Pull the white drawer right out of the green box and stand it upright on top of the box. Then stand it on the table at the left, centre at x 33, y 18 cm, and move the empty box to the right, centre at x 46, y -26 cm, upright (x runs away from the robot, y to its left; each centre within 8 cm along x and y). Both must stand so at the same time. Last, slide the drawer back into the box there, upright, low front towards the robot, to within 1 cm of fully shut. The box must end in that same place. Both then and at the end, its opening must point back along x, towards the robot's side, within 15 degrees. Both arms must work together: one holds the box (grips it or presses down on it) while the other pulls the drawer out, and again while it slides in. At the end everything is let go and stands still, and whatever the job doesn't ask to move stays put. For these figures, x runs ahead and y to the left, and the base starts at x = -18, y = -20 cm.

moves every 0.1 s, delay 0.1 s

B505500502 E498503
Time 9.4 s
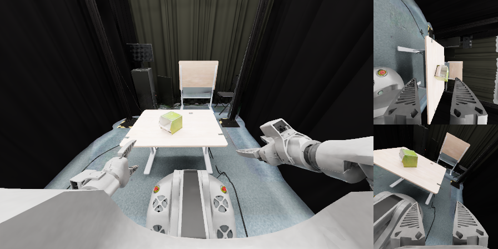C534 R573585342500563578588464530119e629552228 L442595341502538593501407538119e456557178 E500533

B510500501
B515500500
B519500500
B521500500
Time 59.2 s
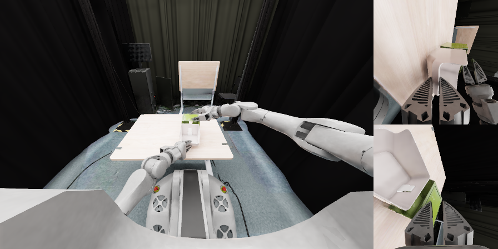C533 R510602436434545561467411531034e597560306 L508626389549537579501409542021e418593251 E500533

R501504499 L502499514
R501504499 L502499515
R502504499 L503498515
R502504499 L503498514
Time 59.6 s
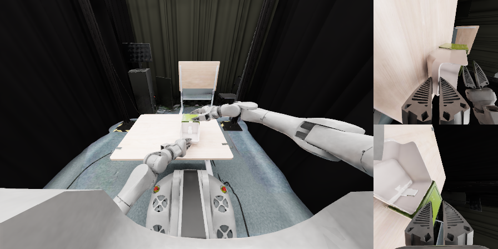C533 R510602436434545561467411530034e597560306 L508626395549537579501409542021e419593255 E500533

R502504499 L503498514
R502504499 L503499514
R502504499 L503499515
R502504499 L503499515
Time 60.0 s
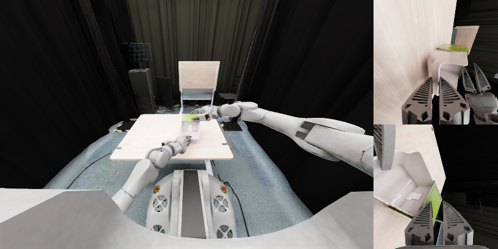C533 R510602436434545561467411530034e597560306 L508626400549537579501409542021e421593260 E500533

R502504499 L503498514
R502504499 L503498513
R502504499 L503499514
R502504499 L503499515
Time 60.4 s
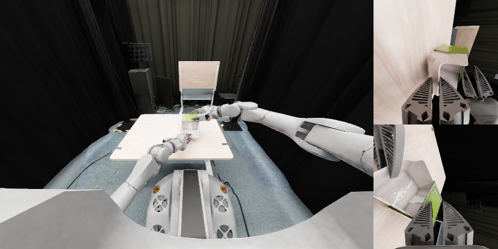C533 R510602436434545561467411530034e597560306 L508626406549537579501409542021e422593266 E500533

R502504499 L503498515
R502504499 L503498515
R502504499 L503498515
R502504499 L503498515
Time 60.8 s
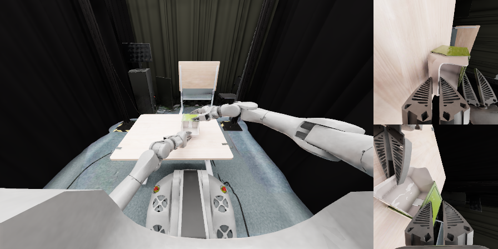C533 R510602436434545561467411530034e597560306 L509626412549537579501409542021e423592271 E500533

R502504499 L503498515
R502504499 L503498514
R502504499 L503498514
R502504499 L503499515
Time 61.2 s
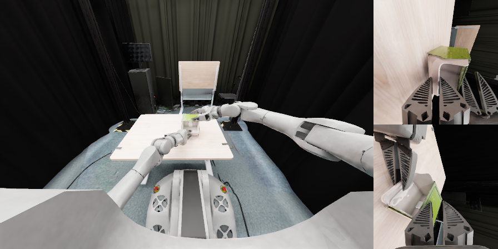C533 R510602436434545561467411530034e597560306 L509626418549537579501409542021e425591276 E500533

R502504499 L502499511
R501504499 L502499507e505500504
R501504499 L502499505e505501503
R502504499 L501500505
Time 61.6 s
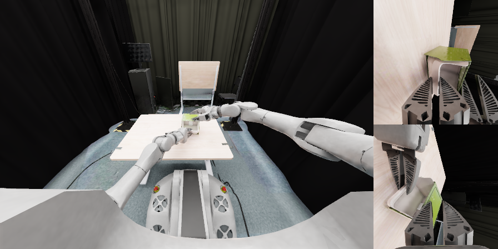C533 R510602436434545561467411530034e597560306 L510625421550537579500409542021e426590279 E500533

R502504499 L500500506
R501504499 L499500504500501500522
R501504499 L499500501500500500522
R502504499 L499500499500500500520
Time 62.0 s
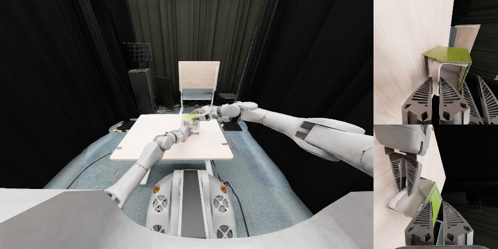C533 R510602436434545561467411530034e597560306 L510625423550537578501409542038e427589280 E500533

R502504499
R501499501 L496498495
R501494504 L494495491
R502490504 L492494490
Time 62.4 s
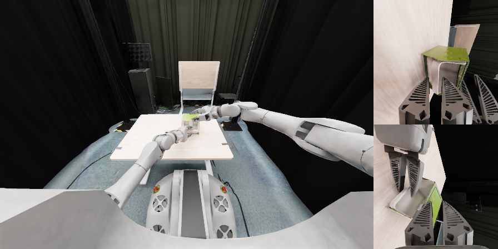C533 R510602436435546560465411531034e597559306 L510623421550536579501409541040e426590279 E500533

R502486504 L492495489
R502482501 L492495488
R502479499 L492494488
R504479498 L492494488
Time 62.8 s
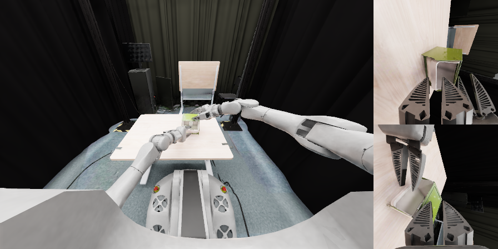C533 R511599435435547559464412531034e598558307 L507620417550536579501409541040e424591275 E500533

R504480497 L492494488
R504480497 L493494488
R504483498 L494495490
R502488500 L496499494
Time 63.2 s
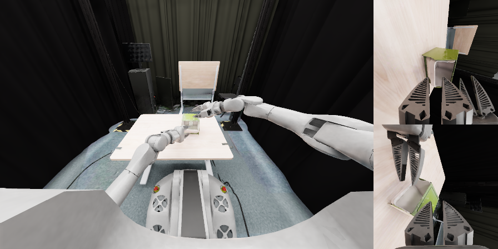C533 R512594433435547560464412531034e601557305 L505617413550536579501409541040e422591271 E500533

R501492501 L498501497
R500493502 L498501499
R500493502
R500493503
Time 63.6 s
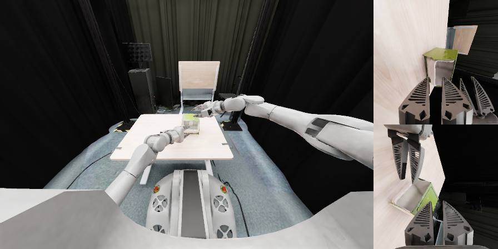C533 R512594433435547560464412531034e602557305 L504617413550537579501409541040e421591270 E500533

R500493503
R500495502
R500496502
R500498501
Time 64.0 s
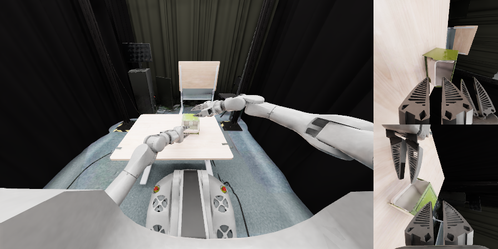C533 R512593433435547560465412531034e602557305 L504617413550537579501409542040e421591270 E500533

hold
hold
hold
hold
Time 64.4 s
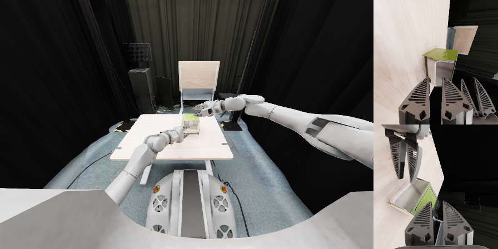C533 R512592433435546560466411531034e602557305 L504617413550537579501409542040e421591270 E500533

hold
hold
hold
hold
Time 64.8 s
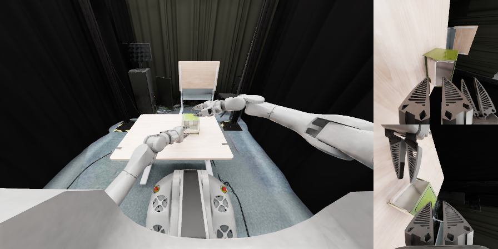C533 R512592433435546560466411531034e602557305 L504617413550537579501409542040e421591270 E500533

hold
hold
hold
hold
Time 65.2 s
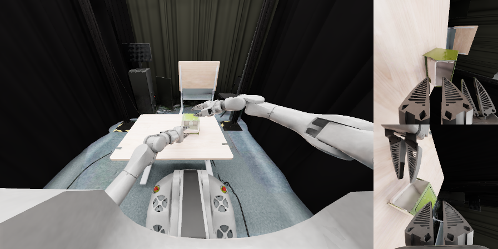C533 R512592433435546560466411531034e602557305 L504617413550537579501409542040e421591270 E500533

done
